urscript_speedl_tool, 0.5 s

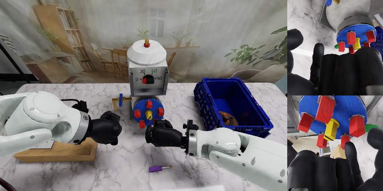R 49 509 293, -18 71 69, 96 28 -4, 29, tips -17 -138 197, -6 -169 191, -30 -138 95, -13 -136 83, 2 -128 80. L -130 445 273, -28 66 69, 93 36 3, 28, tips -34 149 186, -23 175 182, -29 139 86, -18 136 76, 1 130 70. Camera 624, 0 73 68, 100 0 0

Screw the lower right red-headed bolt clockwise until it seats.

speedl(in_tool([0.010, 0.000, 0.018, -0.04, 0.00, -0.04]), a=5) # right
rq_move(165) # right
set_thumb([0.000, 0.000, 0.000]) # right
set_index([0.000, 0.000, 0.000]) # right
set_middle([0.000, 0.000, 0.000]) # right
set_ring([0.000, 0.000, 0.000]) # right
set_little([0.000, 0.000, 0.000]) # right
speedl(in_tool([-0.001, -0.001, 0.000, 0.00, 0.00, 0.00]), a=5) # left
rq_move(170) # left
set_thumb([0.000, 0.000, 0.000]) # left
set_index([0.000, 0.000, 0.000]) # left
set_middle([0.000, 0.000, 0.000]) # left
set_ring([0.000, 0.000, 0.000]) # left
set_little([0.000, 0.000, 0.000]) # left
